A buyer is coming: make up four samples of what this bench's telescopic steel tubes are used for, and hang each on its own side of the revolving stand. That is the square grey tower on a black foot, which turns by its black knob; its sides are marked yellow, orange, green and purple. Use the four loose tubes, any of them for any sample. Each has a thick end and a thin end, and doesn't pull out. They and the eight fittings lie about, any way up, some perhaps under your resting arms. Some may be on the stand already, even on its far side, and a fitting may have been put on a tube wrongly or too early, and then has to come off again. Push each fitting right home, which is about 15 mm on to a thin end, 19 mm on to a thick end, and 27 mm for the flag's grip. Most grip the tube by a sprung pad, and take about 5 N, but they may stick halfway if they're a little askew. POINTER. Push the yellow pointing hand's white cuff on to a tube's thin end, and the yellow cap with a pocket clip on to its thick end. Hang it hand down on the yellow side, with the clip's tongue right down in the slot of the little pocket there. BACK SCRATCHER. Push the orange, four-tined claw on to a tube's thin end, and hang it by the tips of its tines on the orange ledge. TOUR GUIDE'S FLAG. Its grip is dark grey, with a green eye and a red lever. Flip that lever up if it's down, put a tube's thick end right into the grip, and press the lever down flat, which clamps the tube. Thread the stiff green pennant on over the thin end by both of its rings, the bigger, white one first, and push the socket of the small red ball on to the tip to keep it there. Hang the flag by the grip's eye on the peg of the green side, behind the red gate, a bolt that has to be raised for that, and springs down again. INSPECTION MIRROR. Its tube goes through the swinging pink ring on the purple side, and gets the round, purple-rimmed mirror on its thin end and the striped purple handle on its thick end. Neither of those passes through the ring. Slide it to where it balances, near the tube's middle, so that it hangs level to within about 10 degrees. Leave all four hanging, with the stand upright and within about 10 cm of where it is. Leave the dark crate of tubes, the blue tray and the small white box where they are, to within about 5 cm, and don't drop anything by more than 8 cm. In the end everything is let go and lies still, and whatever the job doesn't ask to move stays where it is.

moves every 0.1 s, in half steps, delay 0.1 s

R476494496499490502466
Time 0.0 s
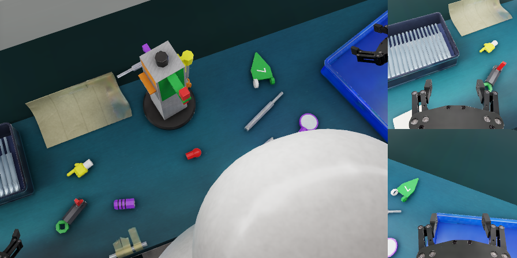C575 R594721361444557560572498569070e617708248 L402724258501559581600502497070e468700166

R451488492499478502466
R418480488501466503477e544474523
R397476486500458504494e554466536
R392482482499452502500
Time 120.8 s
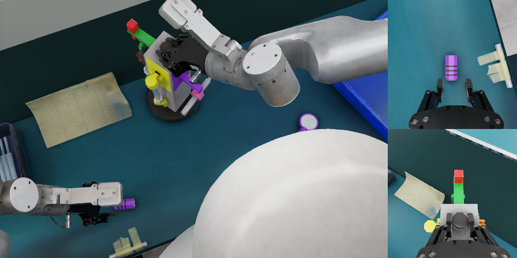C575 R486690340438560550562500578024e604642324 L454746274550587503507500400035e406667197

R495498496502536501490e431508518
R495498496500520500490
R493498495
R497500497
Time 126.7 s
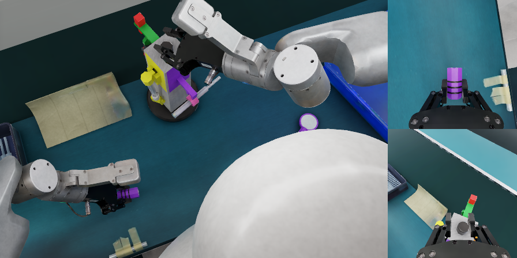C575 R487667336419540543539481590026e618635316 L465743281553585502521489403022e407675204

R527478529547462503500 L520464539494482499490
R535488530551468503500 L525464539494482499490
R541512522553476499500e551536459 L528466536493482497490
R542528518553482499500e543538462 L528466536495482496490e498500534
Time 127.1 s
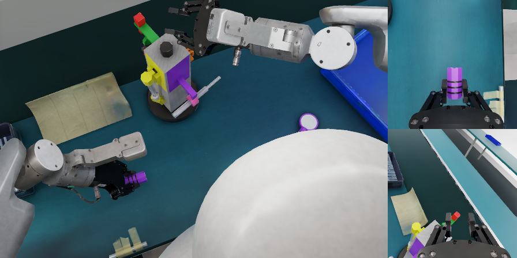C575 R491663340409525533517450585026e630639308 L468737287553585504533484407022e407676210

R541552507552488496500 L525468537494482498490e496494535
R543568501553496493500 L521470537496482500490
R543590486550504489500 L522470540496482498490
R542608479550512489500 L522472540496482498490
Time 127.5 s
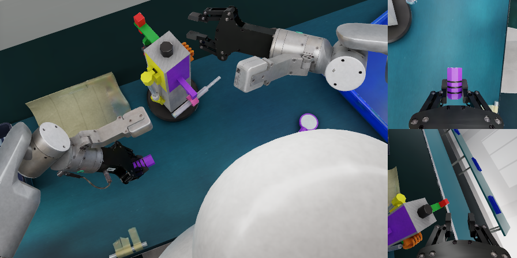C575 R499672341407514535509418557026e636645302 L473732294553585507546479414022e407677217

R534624467545520487500 L520476539496482498490
R528632455537526485500 L519478537497484497490e501498533
R517634444531528485500e447592542 L518480534499486497490e501494529
R513638440527530483500e431626533 L511484531497488501490
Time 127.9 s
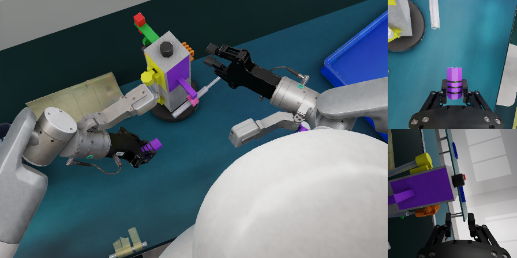C575 R507694336416505555508403522026e632655305 L476727302553584512556476421022e409679223

R510632441521530487500 L514486523496490498490
R505620443517528490500 L512488523499490497490
R503592458512522492500 L510490517499494497490
R502570466508516492500 L509494510499496497490
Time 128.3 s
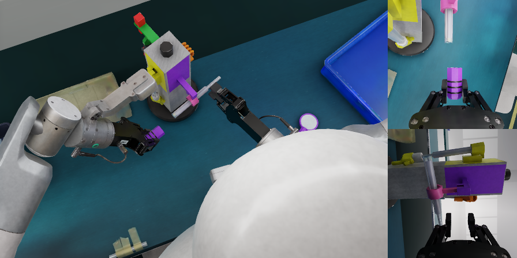C575 R509719326432500573502400501026e619680307 L479725307553584515562474426022e410680228

R501536483504508495500 L503496508
R499514493e501518483
Re507506490
R503502503
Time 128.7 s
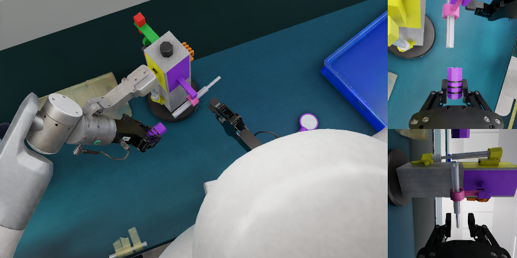C575 R509723324434500575500400499026e616687304 L479724308553584515563474426022e410680229

hold
hold
hold
hold
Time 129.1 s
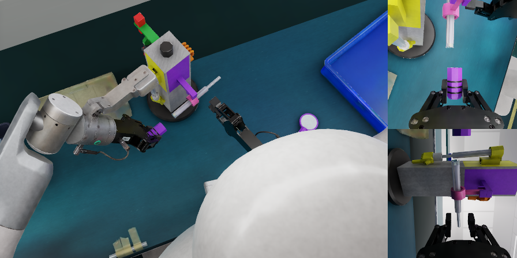C575 R510723324435500576500400500026e616688304 L479724308553584515563474426022e410680229

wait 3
R488502519502502496500 L507506509514500508490
R477502538504506491500 L515510522529500515490
R470496544505504493500 L523510517529502515490
R468494539 L520510513527502514490
R482496523 L515506506515502506490e500504491
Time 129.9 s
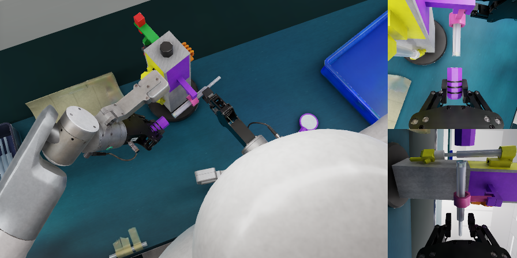C575 R505724331436502577495400498026e612688306 L480726313543585531565494424022e411683227

R492494508 L510502498e495494496
hold
hold
hold
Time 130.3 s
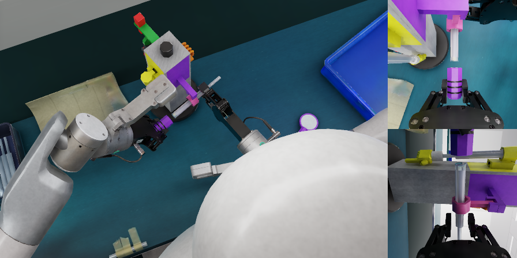C575 R504724333436501577495400498026e611687307 L482726313543584533564498424022e412684226

hold
R500500500500500500474
R500500500500500500474
R500500500500500500485
R500500500500500500489
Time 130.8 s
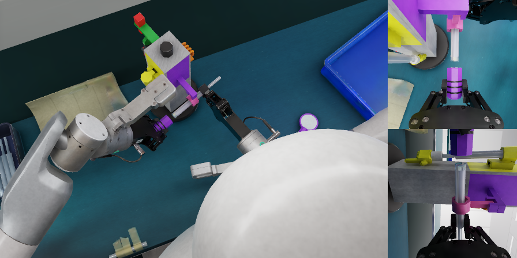C575 R504724333436501577495400498011e611687307 L482726313543584534564498423022e412684226

R500500500500500500489
R500500500500500500489
L504500502
L507500505
L505500504
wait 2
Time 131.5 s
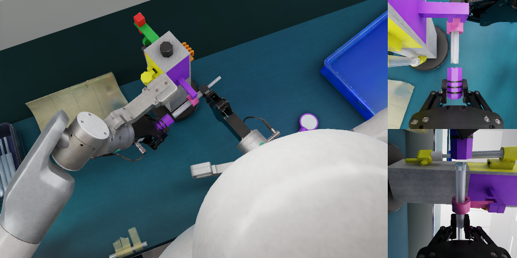C575 R504724333436501577495400498011e611687307 L483726314543584534564498423022e412684227

hold
L504500500
L506500502
L507500503
L507500505
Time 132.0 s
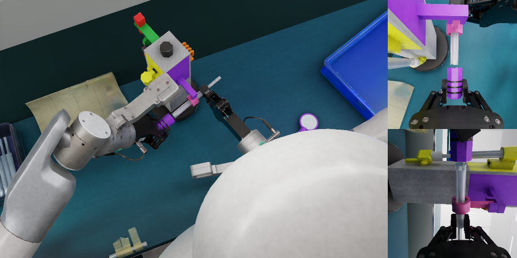C575 R504724333436501577495400498011e611687307 L483726314542584534564498423022e412684228

L505498504e495488507
L505498504507500505490e493488501
L504498506513500510490
L510498502515500511490
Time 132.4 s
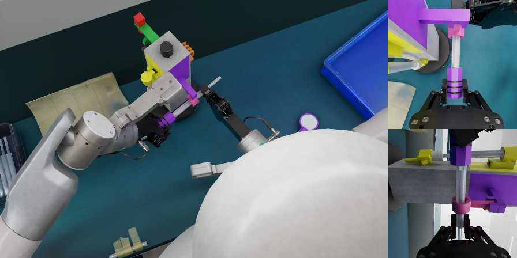C575 R504724333437501577495400498011e611687307 L484726315540584536565502424022e412684229

L510498502515500511490
L512498503507502503490
R497500497 L514498504499502497490e496488514
R497500497 L515498505496502494490e495484517
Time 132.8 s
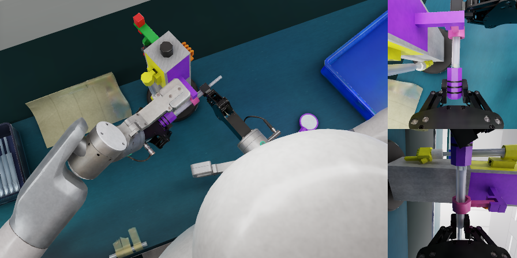C575 R504724334437501578495400497011e611687307 L484726316535584542565511425022e412685228

R494500493 L500500500500500500490
R495500491 L500500500500500500490
R495500491
R494500493
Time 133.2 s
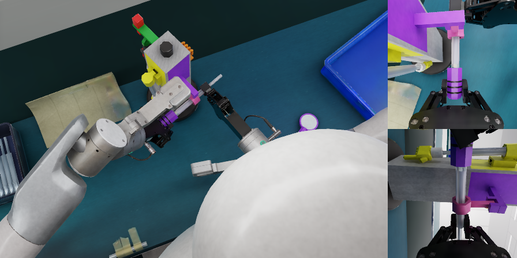C575 R505724334437501578495400497011e611687307 L485727316535584541565509425022e411683230

R494500493
R494500493
R494500493 L498500495496502494490
R495500491 L493500491490502489490
R496500494 L490500489488502488490
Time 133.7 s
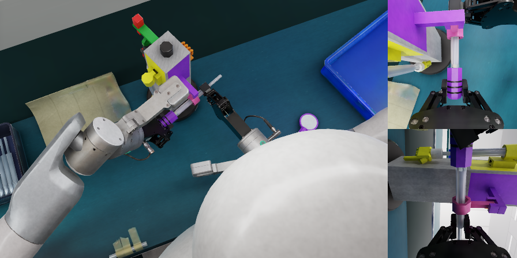C575 R504724333437501578495400497011e611687307 L484726315538584539565506424022e411682229

L489500491491502490490
L492500494495500496490e489478495
L496500498e491484500
hold
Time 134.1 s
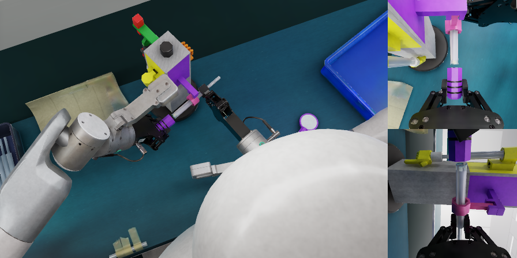C575 R504724333436501577495400498011e611687307 L483727313543584534564498423022e409678228

hold
hold
hold
L502498501500498500490
L504496502497496501490
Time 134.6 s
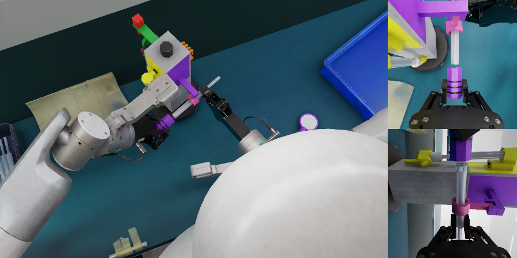C575 R504724333436501577495400498011e611687307 L483726314542584534564498424022e409678228

L507496499
L508496501
L507500503e495484511
L507500503e493478512
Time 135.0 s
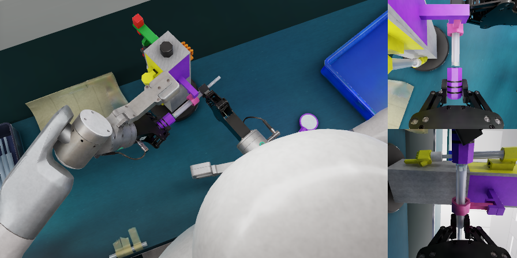C575 R504724333436501577495400498011e611687307 L484726314542584533565497424022e409678230

L499496506505498504490
L499494506508498508490
L504496500508500508490
L506498501508500506490e496488505
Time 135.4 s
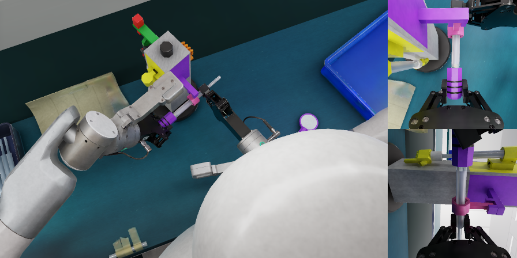C575 R504723333437501577495400497011e611687307 L484726315539585536566502425022e409676231

L507500503507500505490e493484506
L500502504508500508490
L502498505508500508490
L502496505508500506490
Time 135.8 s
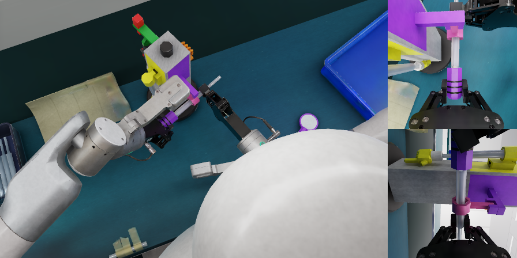C575 R504724333437501577495400498011e611687307 L485726315535584540566508425022e408674232

L504496506504500502490e496482509
L506498507499500497490e494474515
L503498508496500498490
L505496509497500497490
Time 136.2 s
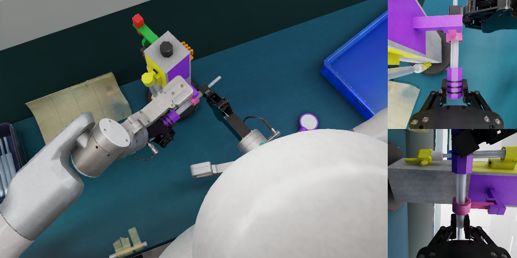C575 R504724333437501577495400498011e611687307 L486726316535584541566509425022e407672233

L506498507497500497490
L506498507495500496490e497478516
L508498508495502496490e497474518
L505496509496502498490
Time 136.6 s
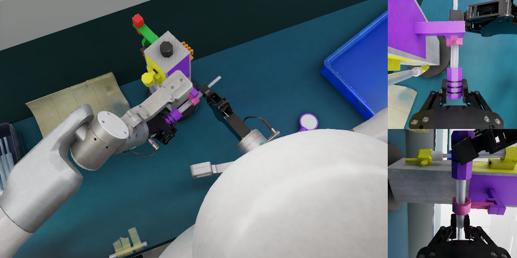C575 R504724333437501577495400498011e611687307 L487726317538585537566504425022e407670236

L506498507497500497490
L507498505497500497490
L508498506495500496490e498478514
L509498508495500496490e498474519
